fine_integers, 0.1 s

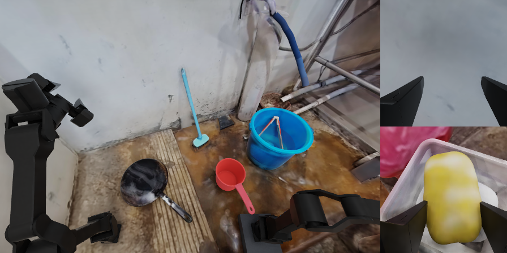R -79 -697 244, -17 -63 -76, -93 35 -9, 50. L 351 403 455, 94 25 -23, 6 52 85, 63. Camera -95 -11 796, 65 -1 -76, -1 -100 0
-7900,-69703,24440,14070,-21134,6212,5036,35124,40252,45471,7402,17514,9278,6333

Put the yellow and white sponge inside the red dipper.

-7900,-69702,24407,14059,-21119,6229,4387,35116,40246,45484,7407,17491,9281,6460
